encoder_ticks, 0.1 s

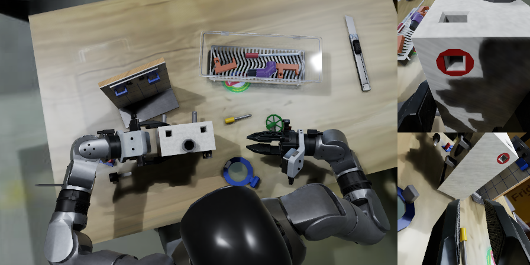R joints 25 -34 -13 -4 10 -61 55, 154 -139 90, 51 85 -13, 66 -29 70, 20. L joints -60 57 -62 11 -46 -14 -69, 238 21 101, -26 -87 -42, -93 34 -13, 60. Camera 100 19 931, 15 -8 -99, -46 -89 0
2336,1658,1897,2000,2165,1355,2672,20,1370,2692,1346,2170,1522,1892,1264,60

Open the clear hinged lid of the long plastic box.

2336,1658,1897,2000,2165,1355,2672,21,1402,2634,1386,2250,1471,1907,1198,19
